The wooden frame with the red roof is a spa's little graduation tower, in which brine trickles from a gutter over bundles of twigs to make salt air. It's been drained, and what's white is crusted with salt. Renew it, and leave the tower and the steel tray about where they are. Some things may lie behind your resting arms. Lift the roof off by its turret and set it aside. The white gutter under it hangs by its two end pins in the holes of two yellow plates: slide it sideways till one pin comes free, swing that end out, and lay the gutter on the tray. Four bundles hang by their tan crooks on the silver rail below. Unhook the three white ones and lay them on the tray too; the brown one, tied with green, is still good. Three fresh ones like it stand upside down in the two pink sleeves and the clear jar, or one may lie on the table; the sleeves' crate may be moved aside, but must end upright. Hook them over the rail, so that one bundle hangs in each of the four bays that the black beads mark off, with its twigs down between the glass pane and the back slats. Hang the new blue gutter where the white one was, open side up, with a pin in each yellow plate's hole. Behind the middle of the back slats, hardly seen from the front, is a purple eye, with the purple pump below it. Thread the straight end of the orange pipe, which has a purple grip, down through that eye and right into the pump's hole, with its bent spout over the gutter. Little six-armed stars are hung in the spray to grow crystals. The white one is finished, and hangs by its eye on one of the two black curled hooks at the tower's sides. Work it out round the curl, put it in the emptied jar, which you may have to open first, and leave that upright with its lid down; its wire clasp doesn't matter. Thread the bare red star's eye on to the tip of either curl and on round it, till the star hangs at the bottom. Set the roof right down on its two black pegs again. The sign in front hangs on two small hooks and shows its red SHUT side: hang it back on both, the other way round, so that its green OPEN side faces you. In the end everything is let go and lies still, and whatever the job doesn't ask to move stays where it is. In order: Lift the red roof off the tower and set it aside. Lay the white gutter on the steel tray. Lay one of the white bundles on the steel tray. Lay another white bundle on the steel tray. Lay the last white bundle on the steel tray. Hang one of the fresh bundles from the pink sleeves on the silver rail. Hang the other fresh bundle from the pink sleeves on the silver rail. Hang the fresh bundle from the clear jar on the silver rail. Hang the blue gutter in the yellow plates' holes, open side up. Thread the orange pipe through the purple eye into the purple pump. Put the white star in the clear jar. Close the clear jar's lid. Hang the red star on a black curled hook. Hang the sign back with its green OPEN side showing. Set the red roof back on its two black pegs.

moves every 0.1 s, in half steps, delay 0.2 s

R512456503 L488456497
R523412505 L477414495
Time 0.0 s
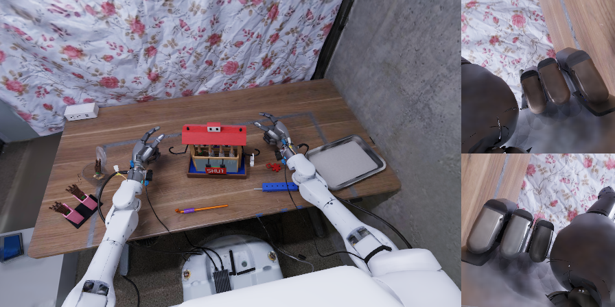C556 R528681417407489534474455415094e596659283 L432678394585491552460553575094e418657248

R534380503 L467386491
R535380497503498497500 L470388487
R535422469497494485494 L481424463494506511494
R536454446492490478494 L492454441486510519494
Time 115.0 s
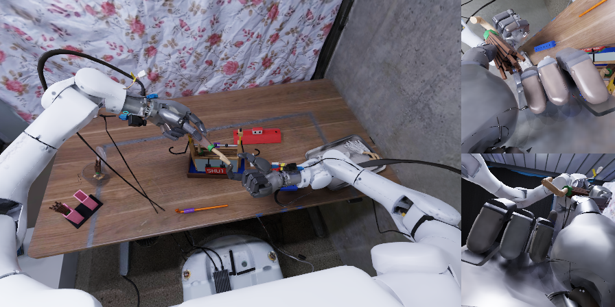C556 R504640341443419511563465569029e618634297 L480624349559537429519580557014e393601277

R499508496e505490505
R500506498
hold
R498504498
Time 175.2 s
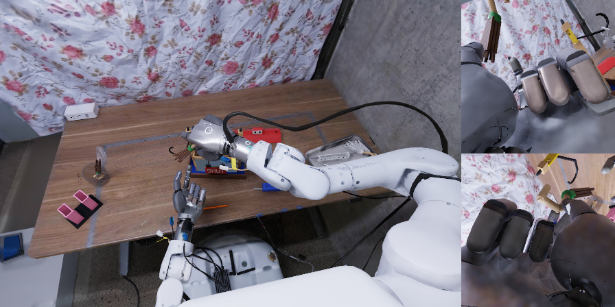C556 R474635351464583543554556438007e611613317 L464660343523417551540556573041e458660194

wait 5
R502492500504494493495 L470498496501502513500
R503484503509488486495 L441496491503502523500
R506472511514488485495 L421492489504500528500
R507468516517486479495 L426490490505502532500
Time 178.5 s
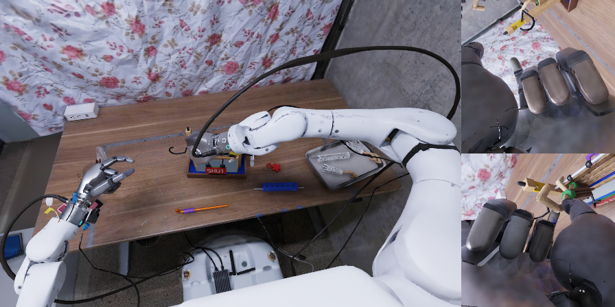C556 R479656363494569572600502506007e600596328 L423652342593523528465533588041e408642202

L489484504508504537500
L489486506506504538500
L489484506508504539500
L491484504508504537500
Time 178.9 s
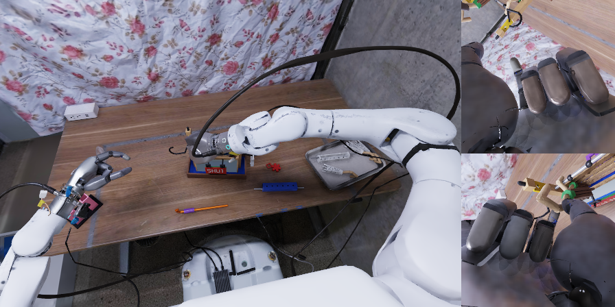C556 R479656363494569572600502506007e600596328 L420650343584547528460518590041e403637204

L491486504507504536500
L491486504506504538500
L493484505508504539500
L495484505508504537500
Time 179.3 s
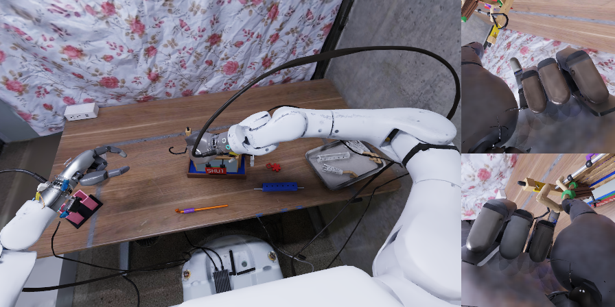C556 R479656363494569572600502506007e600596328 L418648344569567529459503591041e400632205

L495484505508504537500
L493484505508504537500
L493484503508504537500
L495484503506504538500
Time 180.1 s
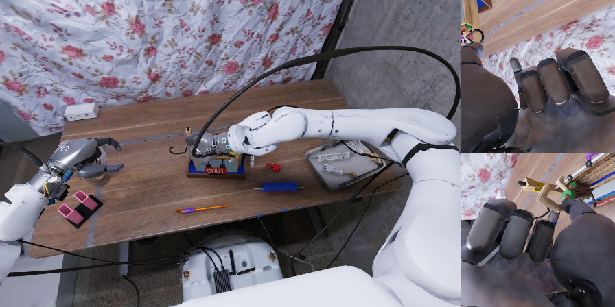C556 R479656363494569572600502506007e600596328 L415644346529590534471475592041e396625205

hold
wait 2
R500500500500504500495
R502498500500508502495
R502498498500510502495
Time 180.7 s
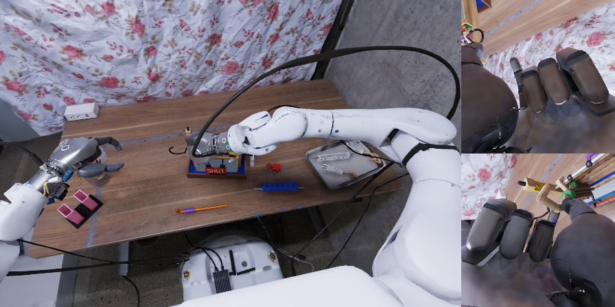C556 R479656363495569572600502505007e600596328 L415644346529589534471475592041e395625205

R502498498500508502495
R504498501502508502495
R504498501502508502495
R503500507502506502495
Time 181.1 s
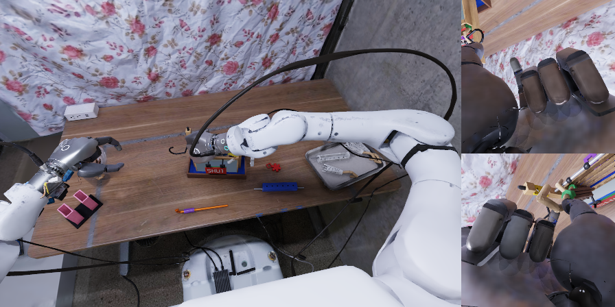C556 R479655363498569572600504499007e600597328 L415644346529589534471475592041e395625205

R501502513504502501495
R503504515506500499495
R503506513
R503508513502502500495
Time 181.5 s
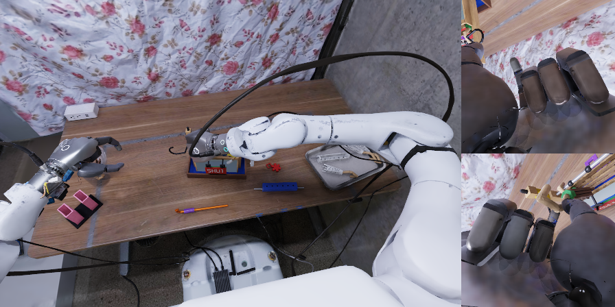C556 R479655365499566575600505498007e600598328 L415644346529589534471475592041e395625205

R504508517504502499495
R505508515
R503508513504500501495
R502510509
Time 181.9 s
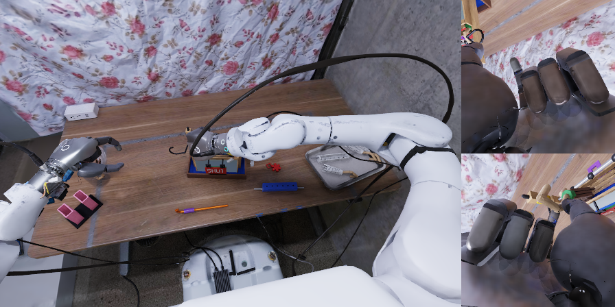C556 R479656368499565576600505497007e601599328 L415644346529589534471475592041e395625205

R503518503
R503520503
R503518505
R503518505
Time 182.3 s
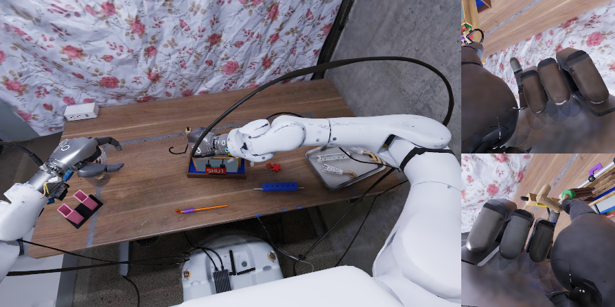C556 R479658369498563578600505498007e601600327 L415644346529589534471475592041e395625205

R503516505
R503518505
R501518504
R501518504
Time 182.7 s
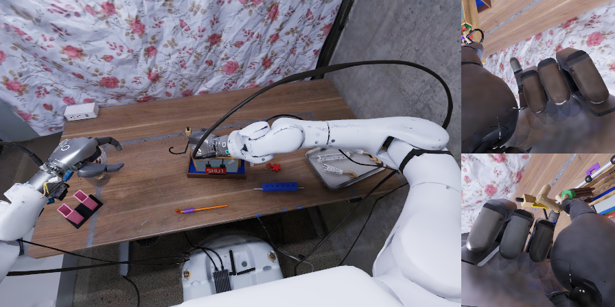C556 R479660370498563578600505498007e601601327 L415644346529589534471475592041e395625205

R502518502
R502518502
R502518502
R502518502
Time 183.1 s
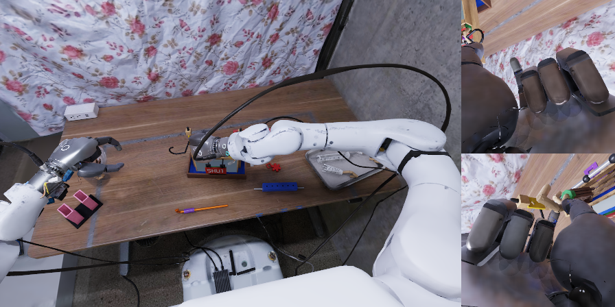C556 R479663370498563578600505498007e601603327 L415644346529589534471475592041e395625205

R503518505
R501518504
R502516502
R502518502
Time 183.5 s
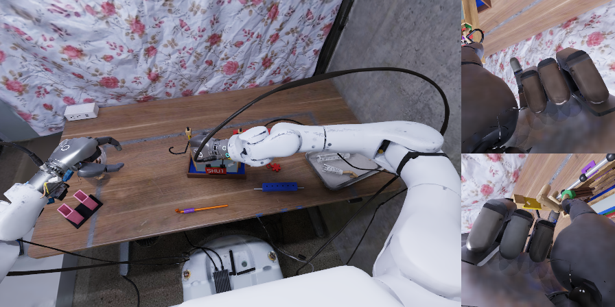C556 R479666371498563578600505498007e600604327 L415644346529589534471475592041e395625205

R502518502
R503520503
R502516502
R501518504496502499495
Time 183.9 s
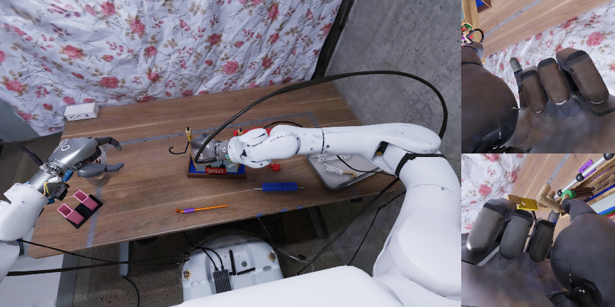C556 R479669371498563578600505498007e600605326 L415644346529589534471475592041e395625205

R501518504e496516499
R503518505e497516497
R502516502496500499495
R501514504
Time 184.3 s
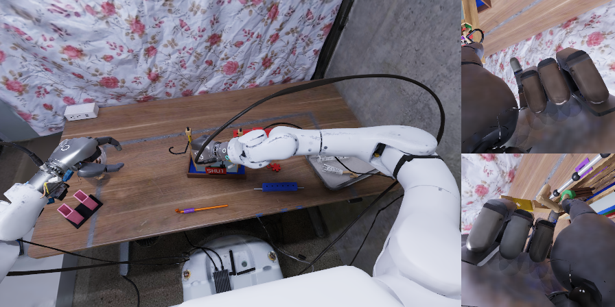C556 R480672372499564577600505497007e599607326 L415644346529589534471475592041e395625205

R502512509496502499495
R503516507494502501495
R501516506494500501495
R502514509492500500495
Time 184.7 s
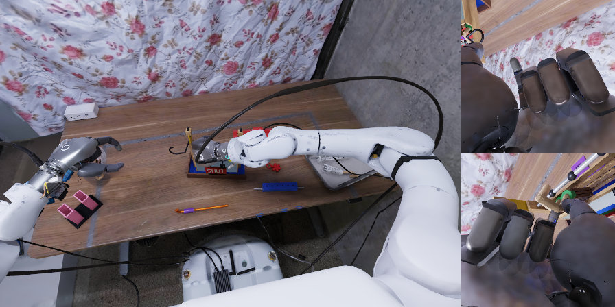C556 R479674373499567575600505497007e599608326 L415644346529589534471475592041e395625205

R503510513490502500495
R503504515492502498495
R502498519494500499495
R500498518492500500495
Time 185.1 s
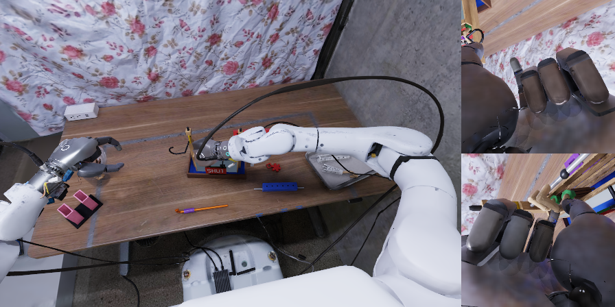C556 R480678374499572570600504497007e598608327 L415644346529589534471475592041e395625205

R502498519494502501495
R501502516494502501495
R501506513492500500495
R501508516492502500495
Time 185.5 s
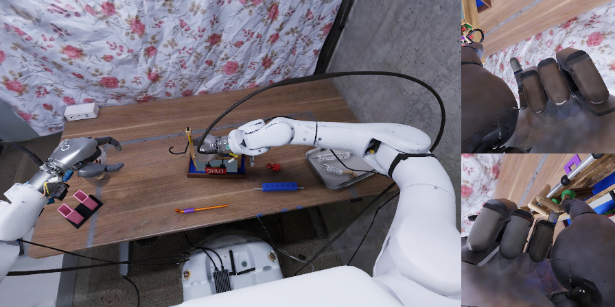C556 R480678376499576565600504497007e596607328 L415644346529589534471475592041e395625205

R501502515
R502504509
R501508504
R501514506
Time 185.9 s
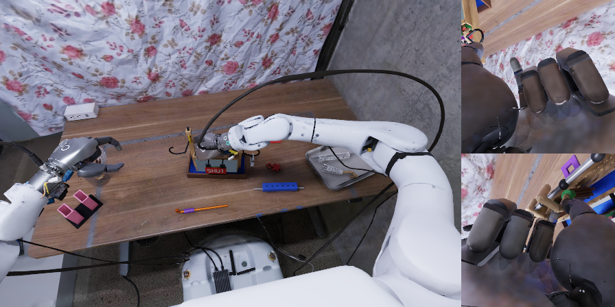C556 R480680377499578563600505496007e595607328 L415644346529589534471475592041e395625205

R501516504
R502512502
R502506500
hold
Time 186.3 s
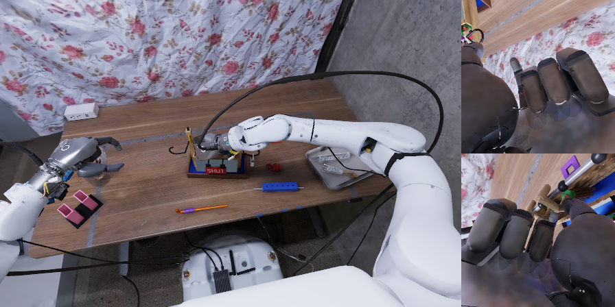C556 R480682378499578563600505496007e595607328 L415644346529589534471475592041e396625205

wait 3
R502502500498500500514 L476518505502486498500
R502500500498500500507 L453536508504472499500
L469532503502478498500
R500500502500500500510 L473532502503480497500
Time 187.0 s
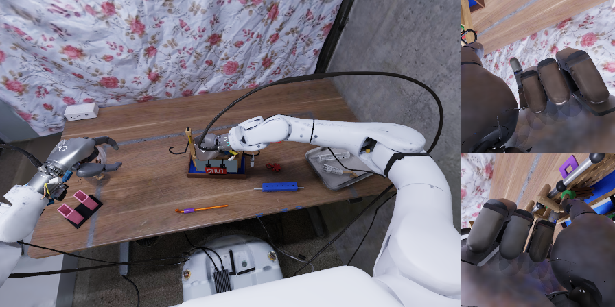C556 R480682378499578562600504496012e595608328 L409647347525589538462473588041e397627203

R500498502500500500511 L457536509506472499500
R500498502500500500505 L469534503502480498500
R501478486 L476534505503482497500
R501458467 L459538512506472499500
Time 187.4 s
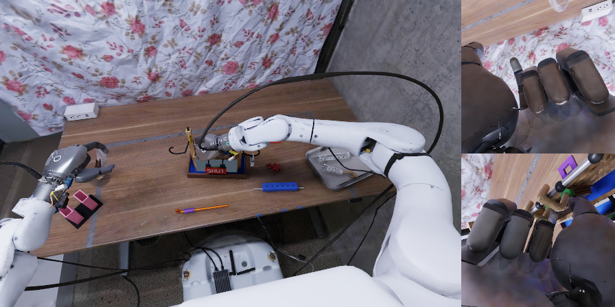C556 R480682378499578562600504496020e595607328 L402654348519588544448471580041e401632200

R497460475 L470532506505478497500
R496458481494500509500 L476530507505480497500
R498454479484504515500 L457534511506472499500
R498462489491504512500 L472530508503480497500
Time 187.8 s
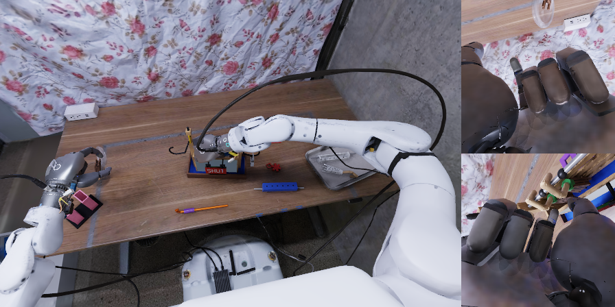C556 R480677372498580559600506495020e597606328 L394660350510586550436467569041e405636199

R497468495488506516500 L476530509505482497500
R497468487479506522500 L456534513506472499500
R501478496486506515500 L469532510503480497500
R500478498487506514500 L473530511505480497500
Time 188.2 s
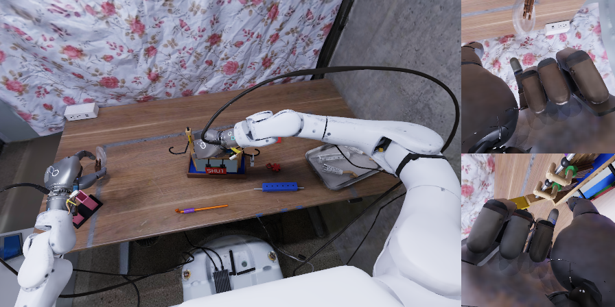C556 R479669368489586549598518491020e602605326 L384667351501584554424465555041e408641201

R497474485477506520500 L454534513508472500500
R499478494484506515500 L471532510505480497500
R502480500486508515505 L474534515503482497500
R498474489479508520505 L457536519506474499500
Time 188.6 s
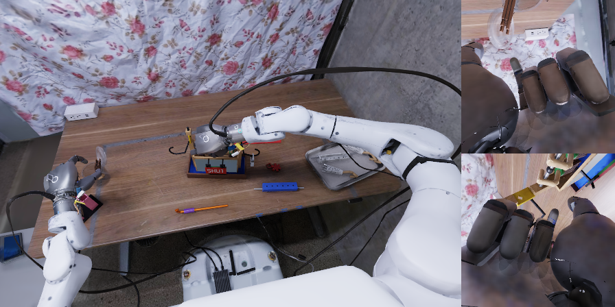C556 R478665367481590540595527484020e605605323 L378673352494582556416465542041e412648205

R501482494484506515500 L468534516504480499500
R501480494484506517500e516516485 L488538526502492498500
R497472487476508524500 L488544536
R499468487474508525500 L495534525
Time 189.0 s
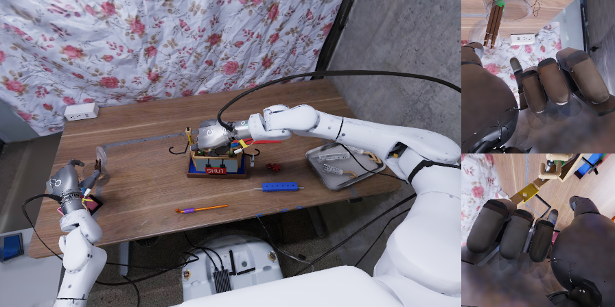C556 R477660364471591529590536476024e609606321 L371680356486580558412463530041e415653211

R501470488474508525500 L499512512
R500470490474510525500 L501498504
R500474490472510525500
R499472485472508525505
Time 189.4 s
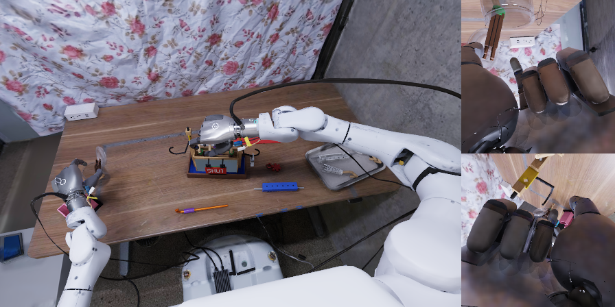C556 R476653361455588513580547463024e612609317 L370684358486581557412463530041e415654215

R499472484474508525505
R499472485474510525500
R498472481474508525500
R498472481474508525500
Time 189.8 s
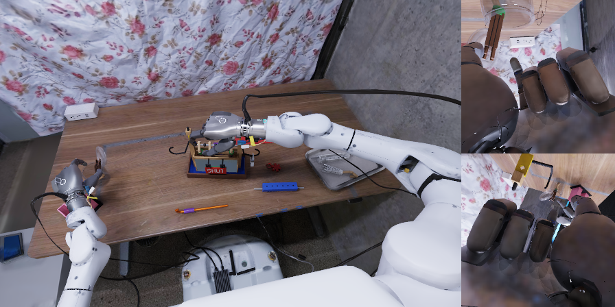C556 R476647358439579500568552448028e615612314 L370684358486581557412463530041e415654215

R498472481472508525500
R498476481475508521500
R498480483480506518500
R497482485484504515500e505520485
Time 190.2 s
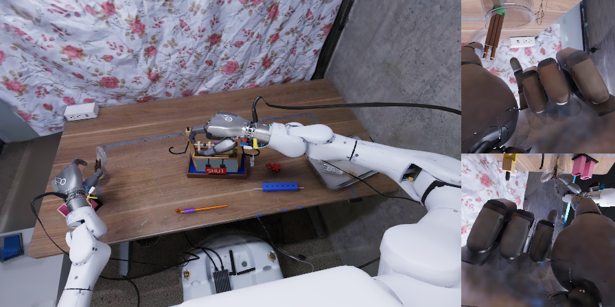C556 R475641354426566490555552435028e617614311 L370684359486581558412463530041e416654215

R498490491492502509500e502516490
R499490494492502509500
R497486493490502510500
R498486491490502510500
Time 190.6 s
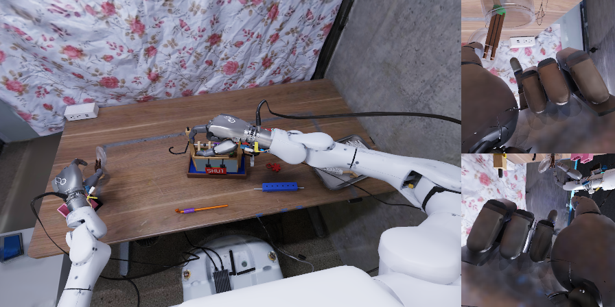C556 R475638353421559486550550429028e618617309 L370684359486581558412463530041e416654215

R498486491490504510500
R498486491490504510500
R499492494494502507500
R498498498
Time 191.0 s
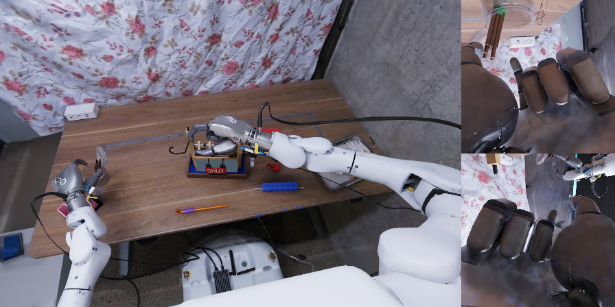C556 R474635351416552484544548424028e619618308 L370684359486581558412463530041e416654215

R500498500
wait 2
L499506504500498498500
L498510508500496498500
L497512505
